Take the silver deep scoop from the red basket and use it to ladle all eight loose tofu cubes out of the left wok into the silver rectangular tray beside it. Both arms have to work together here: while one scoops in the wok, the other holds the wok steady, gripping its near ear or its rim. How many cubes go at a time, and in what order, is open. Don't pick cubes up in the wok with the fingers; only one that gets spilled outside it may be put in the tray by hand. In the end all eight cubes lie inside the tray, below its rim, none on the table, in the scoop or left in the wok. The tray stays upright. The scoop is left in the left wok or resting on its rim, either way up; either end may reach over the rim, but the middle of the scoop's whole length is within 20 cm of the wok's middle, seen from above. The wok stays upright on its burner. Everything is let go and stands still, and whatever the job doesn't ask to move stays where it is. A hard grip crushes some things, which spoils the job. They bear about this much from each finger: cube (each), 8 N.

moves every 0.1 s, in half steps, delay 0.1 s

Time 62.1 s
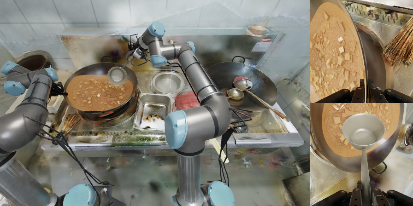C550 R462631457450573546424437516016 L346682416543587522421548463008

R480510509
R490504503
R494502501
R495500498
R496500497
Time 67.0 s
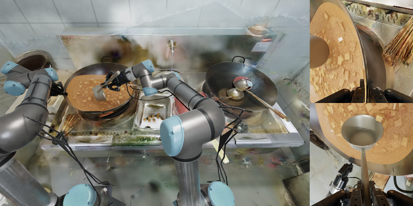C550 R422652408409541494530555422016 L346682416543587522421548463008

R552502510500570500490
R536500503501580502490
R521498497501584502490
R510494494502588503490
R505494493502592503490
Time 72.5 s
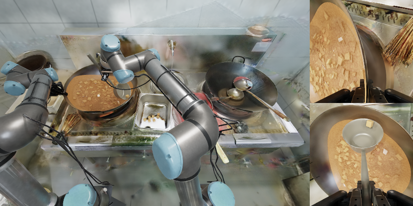C550 R425643413467587536490535407016 L346682416543587522421548463008

R466628365569408415490
R493606389554422433490
R511578414542436452490
R514552444526458469490
R511530466515476482490
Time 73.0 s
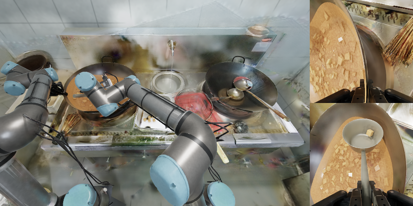C550 R419661396482583553545555430016 L346682416543587522421548463008

R508516482509488491490
R504506491504494495490
R502502495
hold
hold
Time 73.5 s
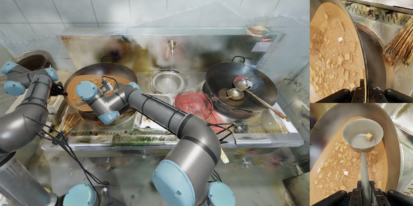C550 R420664392483581556554555436016 L346682416543587522421548463008

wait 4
R496490509499506503490
R493478516497512504490
R487448537496530509490
R479424557493546513490
R480392582493566520490
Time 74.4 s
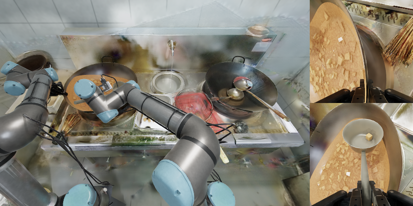C550 R419660394484581556549556433016 L346682416543587522421548463008

R483368601493580524490
R502364614493590529490
R522366621494596531490
R555388618497600531490
R582408614500604532490
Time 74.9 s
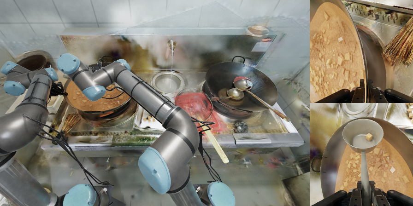C550 R418641409497582557511557419016 L346682416543587522421548463008

R618438604504606532490
R643460596507608533490
R669478584511608533490
R687488576513608532490
R696498560517606534490
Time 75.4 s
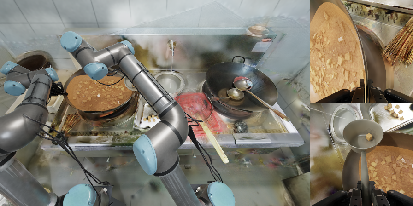C550 R435631424515582556457556429016 L346682416543587522421548463008

R702502545521602537490
R698516527524596544490
R694528511529590548490
R684546489534580557490
R674560471539572561490
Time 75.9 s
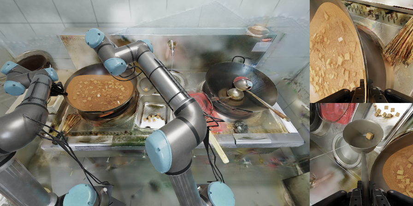C550 R465632431526580554418548468016 L346682416543587522421548463008

R661586449545560571490
R651608434548550578490
R643638420552540585490
R638660411557532590490
R624672398560522586490
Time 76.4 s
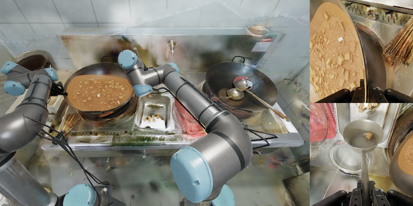C550 R488646424515574565401516504016 L346682416543587522421548463008

R613674386563514579490
R586658372571506561490
R565642358578500546490
R543620359580498529490
R527602364580498517490
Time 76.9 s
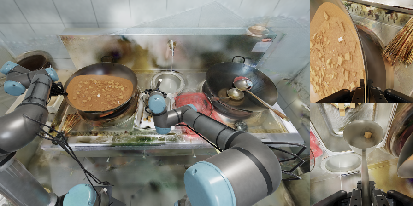C550 R502668411497554584403479510016 L346682416543587522421548463008

R519584386571498508490
R514566410562498504490
R510550437551500501490
R509538463539500501490
R506526483527500499490
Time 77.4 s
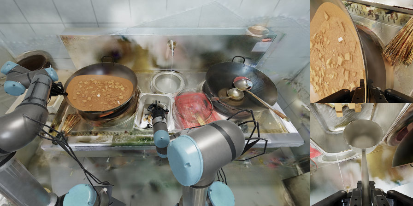C550 R504679398494524597404472501016 L346682416543587522421548463008

R504520495518500499490
R502514499509500500490
R501510502
R501506502
R499504503
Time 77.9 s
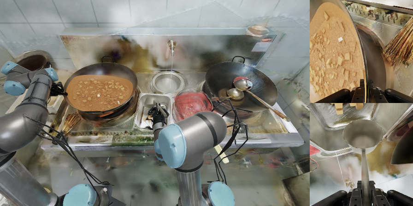C550 R505682397494515599404472499016 L346682416543587522421548463008

hold
hold
hold
hold
hold
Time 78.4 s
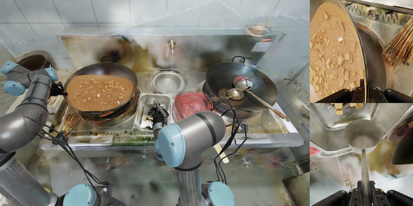C550 R505682397494514599404472499016 L346682416543587522421548463008

hold
R503488501
R504474503497502504490
R508438507493504508490
R512402509490506515490
R518362515483510523490
R524332519479512528490
R528316526472516536490
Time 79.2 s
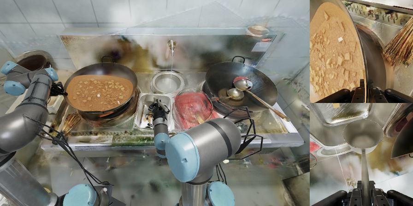C550 R506672399496519598406467502016 L346682416543587522421548463008

R533310530466518542490
R537316537460522552490
R540324542454526560490
R535344547447530569490
R533362550441534574490
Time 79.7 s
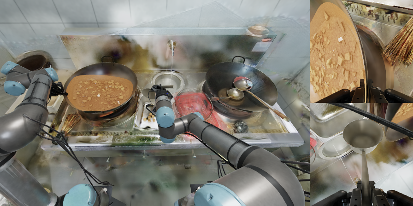C550 R511646405499536593417448519016 L346682416543587522421548463008

R518394549438536578490
R505422550435536580490
R482460549436536582490
R461490549434538583490
R439520546433538581490
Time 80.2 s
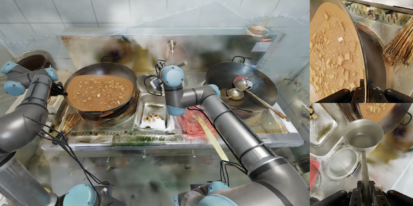C550 R512631413494563578448432551016 L346682416543587522421548463008

R423540543433538581490
R405558539436536577490
R392570535437534576490
R374580534442532572490
R361588530444530568490
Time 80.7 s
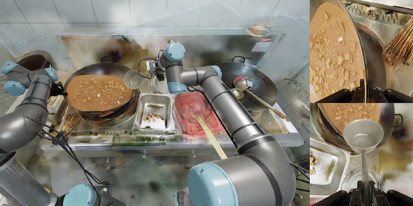C550 R500638420476580556488441580016 L346682416543587522421548463008

R346594529448528563490
R334600527451526560490
R322606526455524555490
R311610528458522551490
R304612527461522549490
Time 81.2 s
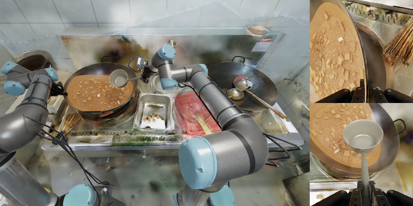C550 R477652425456581539517465592016 L346682416543587522421548463008

R299612525462522547490
R297612522462520547490
R296612520464520546490
R319610516468516541490
R342610513471514534490
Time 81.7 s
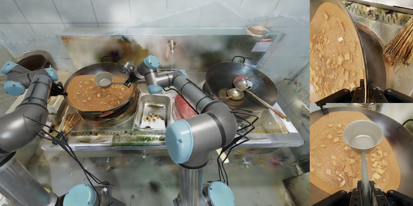C550 R447669429440575529533490594016 L346682416543587522421548463008

R388606508480510525490
R427604504486506517490
R457590501493504508490
R477580499496502505490
R489562497
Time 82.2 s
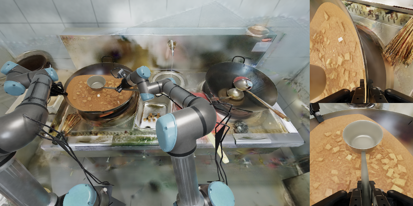C550 R431684431433569525538504592016 L346682416543587522421548463008

R494546497
R495530496
R498518497
R498512497
R498508497
